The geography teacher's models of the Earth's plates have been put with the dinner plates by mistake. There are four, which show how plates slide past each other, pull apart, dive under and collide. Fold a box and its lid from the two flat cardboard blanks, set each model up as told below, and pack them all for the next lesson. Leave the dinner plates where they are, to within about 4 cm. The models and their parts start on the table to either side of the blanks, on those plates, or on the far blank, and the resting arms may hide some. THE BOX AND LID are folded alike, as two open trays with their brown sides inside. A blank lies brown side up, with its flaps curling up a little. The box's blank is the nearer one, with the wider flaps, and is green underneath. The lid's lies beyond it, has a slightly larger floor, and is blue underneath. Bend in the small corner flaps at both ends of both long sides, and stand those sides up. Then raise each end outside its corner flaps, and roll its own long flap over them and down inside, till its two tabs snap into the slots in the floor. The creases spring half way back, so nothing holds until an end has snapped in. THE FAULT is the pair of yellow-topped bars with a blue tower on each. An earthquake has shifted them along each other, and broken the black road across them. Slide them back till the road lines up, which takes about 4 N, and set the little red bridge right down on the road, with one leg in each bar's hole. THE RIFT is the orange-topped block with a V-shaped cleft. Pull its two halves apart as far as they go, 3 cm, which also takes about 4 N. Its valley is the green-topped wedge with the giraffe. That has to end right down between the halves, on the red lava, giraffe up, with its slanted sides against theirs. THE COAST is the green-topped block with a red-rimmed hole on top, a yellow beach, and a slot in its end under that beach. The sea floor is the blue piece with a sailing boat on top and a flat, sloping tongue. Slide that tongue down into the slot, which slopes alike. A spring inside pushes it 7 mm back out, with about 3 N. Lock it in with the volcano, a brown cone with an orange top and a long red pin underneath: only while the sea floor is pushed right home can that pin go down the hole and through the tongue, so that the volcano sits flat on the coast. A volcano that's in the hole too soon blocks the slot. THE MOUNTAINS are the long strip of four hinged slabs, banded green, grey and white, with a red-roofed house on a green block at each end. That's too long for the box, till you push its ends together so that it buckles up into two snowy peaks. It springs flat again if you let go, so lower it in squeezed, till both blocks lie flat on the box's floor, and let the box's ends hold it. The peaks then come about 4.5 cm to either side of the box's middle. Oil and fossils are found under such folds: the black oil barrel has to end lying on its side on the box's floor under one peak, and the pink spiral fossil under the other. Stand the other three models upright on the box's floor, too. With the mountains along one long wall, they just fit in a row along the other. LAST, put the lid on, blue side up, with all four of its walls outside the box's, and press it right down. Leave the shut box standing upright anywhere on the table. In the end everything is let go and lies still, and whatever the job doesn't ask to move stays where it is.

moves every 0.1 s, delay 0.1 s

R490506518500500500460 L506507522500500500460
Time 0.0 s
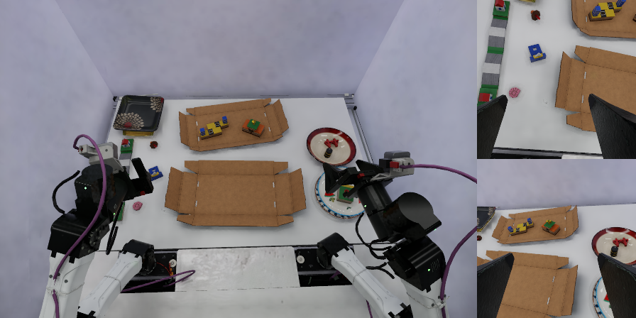C559 R570643335478502598595523521093 L430667343497550586598486512092

R481512537500500500460 L512513544500500500460
R472516554501500500460 L520520557501502501460
R468513562502500501476 L524519562504505503482
R467506561505500503480 L528515546509511506486
R469499556507500504491 L531508530514517509500
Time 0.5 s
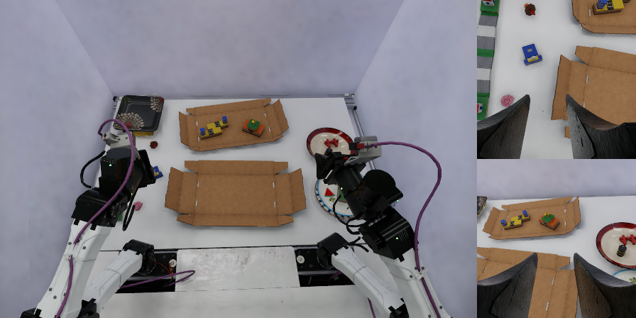C559 R561656353478512597596520519031 L436680358498558581599491509036

R471502544504502505500 L534507510516524514500
R473508534500503505500 L533507497517527517500
R476523516491506504500 L533510488517530520500
R482536503483509503500 L532512484517531522500
R486549491476512502500 L532515483516531523500
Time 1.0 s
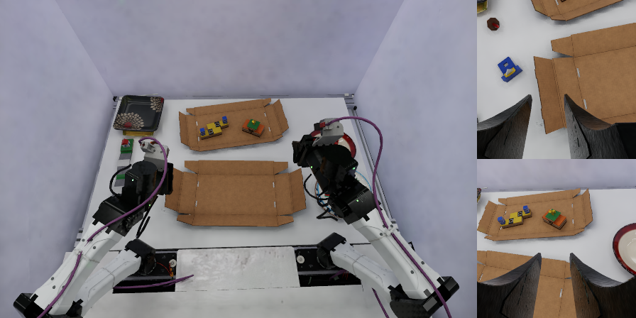C559 R548667365478523595596521517031 L451691353521551584595510470036

R490558485471514500500 L532516482516531523500
R492557481469516499500 L533515481516530523500
R492554480468517499500 L533516480515530523500
R491551479468517499500 L534515479515530522500
R491551478467516499500 L534514479515529521500
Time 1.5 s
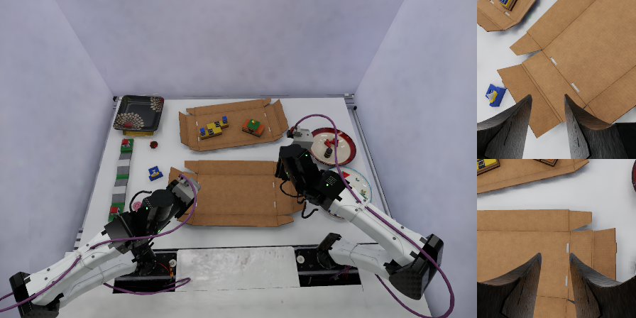C559 R540693358492562578598517497031 L467703340544551574564540435036

R490549477467515499500 L535513478515529521500
R486547475467514499500 L537514477515529521500
R483547475469512500500 L537517478514529521500
R481548475471511500500 L537520478513528519500
R482552478478508501500 L534530481512524515500
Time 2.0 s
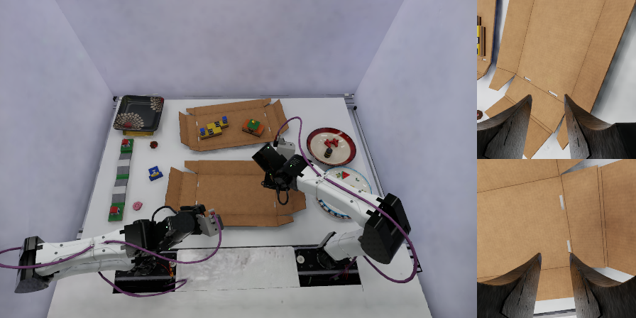C559 R537713352506587548597506477031 L479713328556557560522560423036

R482554481485506502500 L532538483510520511500
R486535488493504503500 L523527490508512505500
R492519492497503503500 L517507498506506498500
R494502498500502503500 L515488503505502492500
R496497500502501502500 L513481504504500490500
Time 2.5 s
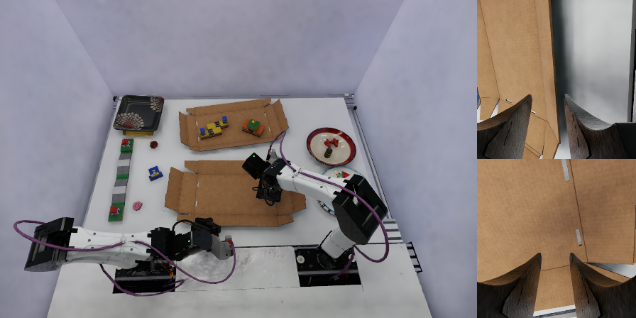C559 R532729346508595531596501470031 L486728322556565551492566425036

R499497499 L508486503503500493500
R500497498 L505490503503499495500
R501497498 L505490503503499495500
R501497497 L505491503503499496500
R501497497 L504491503503499496500
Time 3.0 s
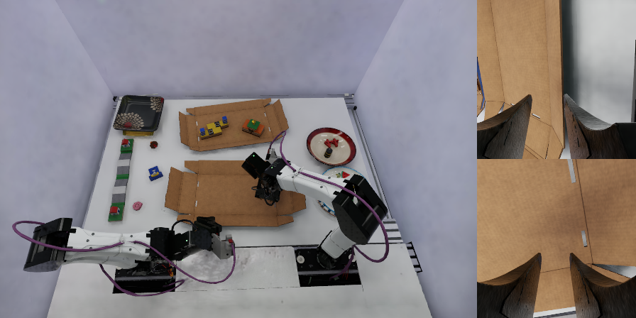C559 R531729347507594532595503470031 L487727322558563551493566425036

R501497497 L504492503503499496500
R502498497 L504492503503499496500
R502497497 L504492503503499496500
R502498497 L503492503502499496500
R502498497 L503492503502499497500
R502498497 L502493502502499497500
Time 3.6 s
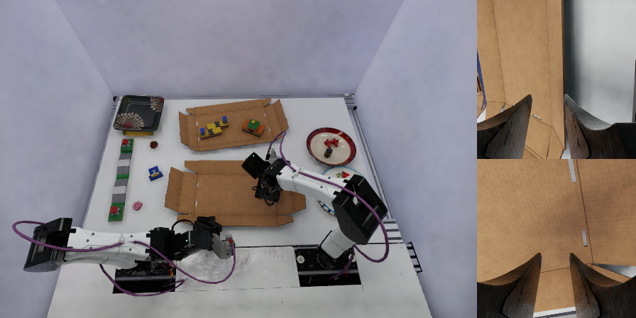C559 R531729347507594532595503470031 L487726322559562551494567426036

R502498497 L502494502502499497500
R502498498 L502494502502499497500
R503498498 L502494502502499497500
R503498499 L502494502502499497500
R504498499 L502494502502499498500
R503498499 L502495502
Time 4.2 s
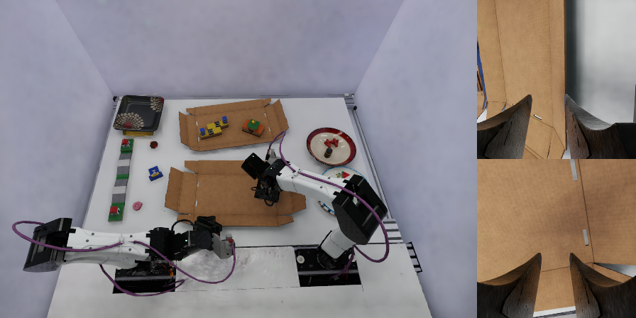C559 R531729347507594532595503470031 L488725322559561552495567426036

R503498499 L501497501
R503498499 L501498501
R504498499 L501498500
R504498499 L501498500
R503505498 L501507500
R503513498 L501516500
R503516498 L501521500
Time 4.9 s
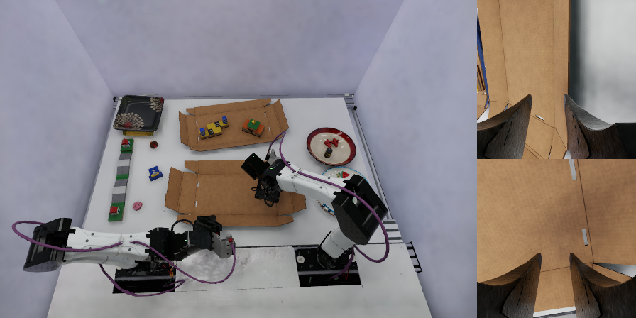C559 R532730346508595531595502470031 L488726323560560553497568427036

R500516500 L501520500
R498515503 L504512501
R498515503 L506506502501501496500
R499517503 L506504505500501496500
R499516503 L504504507
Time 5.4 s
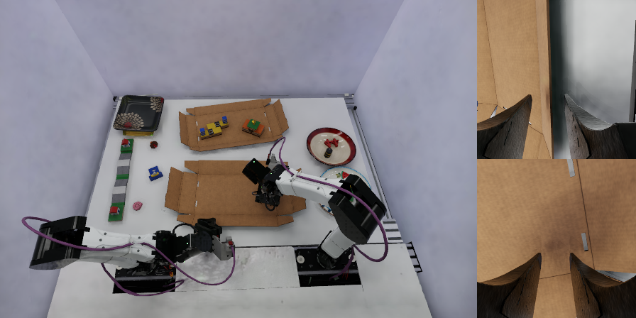C559 R532735345507595532595503470031 L487733323559561553495568427036

R499512503 L504502505
R499508503 L504501506
R500506503 L504502505
R500506503 L502504506
R500507503 L502505506
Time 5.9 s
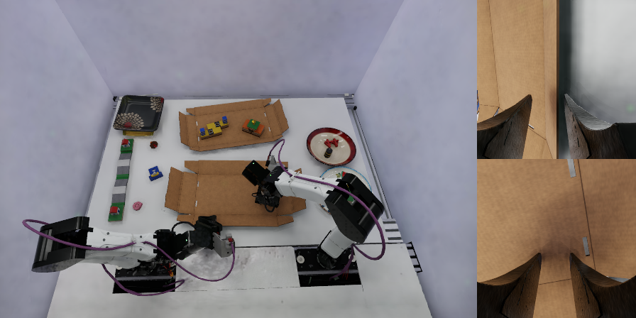C559 R532736345507595532595502470031 L488733326560559554497569428036

R499506503 L502505506
R499507503 L503504505
R500506503 L503503502
R500506503 L503503499
R500507503 L503502499
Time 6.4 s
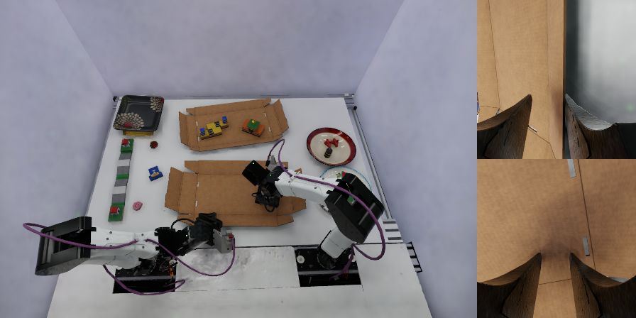C559 R532736345507595532595502470031 L488733328560559554497569428036

R499506503 L502503499
R500507503 L502503499
R500506503 L502503499
R500506503 L501503499
R500506503 L501503499
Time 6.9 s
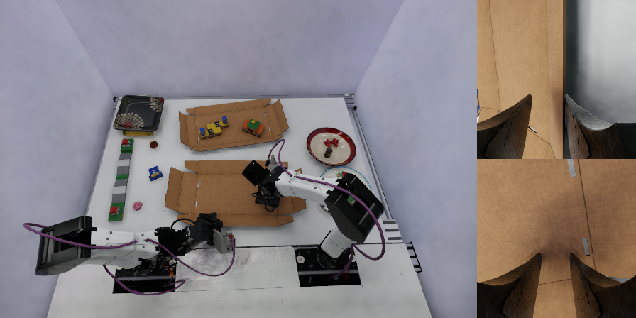C559 R532736345507595532595502470031 L488733328560559554496569428036

R500506503 L501503499
R499507503 L501503499
R499507503 L501503499
R500506503 L501503499
R500506503 L500502499
R500506503 L500501500
R499507503
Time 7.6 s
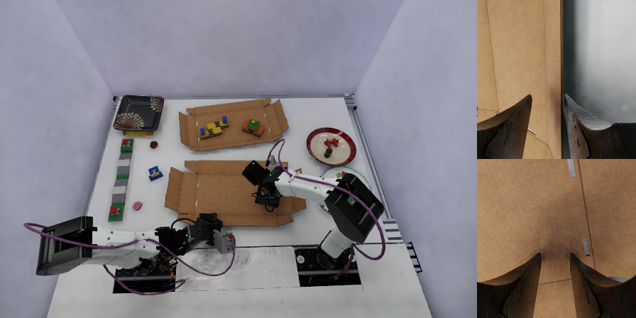C559 R532736345507595532595502470031 L488734328561560552496568427036

R500507503 L500500500500500500464
R500506503 L500500500500500500464
R500507503 L500500500501500500477
R500507502 L500502498
R500507502 L500502498
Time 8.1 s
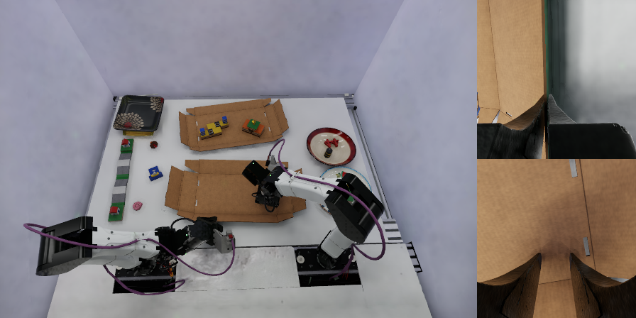C559 R532736345507594532595503470031 L488734328561559553496569428002

R500507502 L500502499
R500507502 L499502499
R500507502 L500502499
R500506502 L500502498
R500507502 L500502499
R500506502 L500502499
R500506502 L499502499
R500506502 L500502499
R500506502 L500502499
R500507502 L500502499
R500491502500501499540 L499500500492500500498
R500476502500501499540 L498499502486500500498
R502471501499501499540 L499498501483500501498
R501460500500501499524 L498497499478500501498
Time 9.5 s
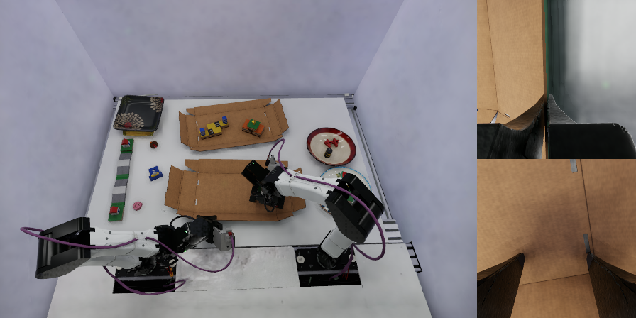C559 R532735344509595531595501470073 L487733331560562550497565424002

R500453500501501501519 L500497496474501501498
R500449498501502501509 L498496494470502501498
R502450495500502501500 L495496493469502500498
R503456492497504501500 L492498488467503500498
R504462489494505502500 L489501484466503501498
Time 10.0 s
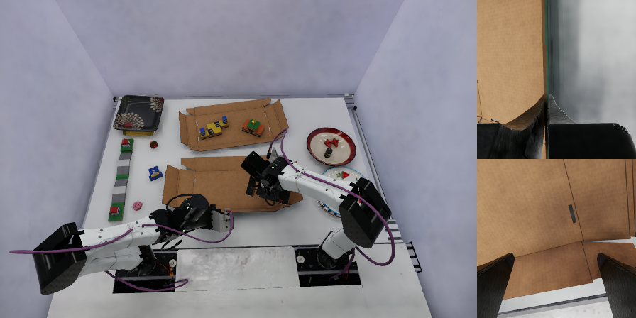C559 R531721345508595532595503468092 L486730334560573534500542409002

R504469486489509504500 L486502480465503501498
R504475483486512506500 L484502478465503501498
R504478481484515508500 L484502476469504500498
R504481480484516508500 L486502475474504500498
R501483482486513508500 L490502475479504500498
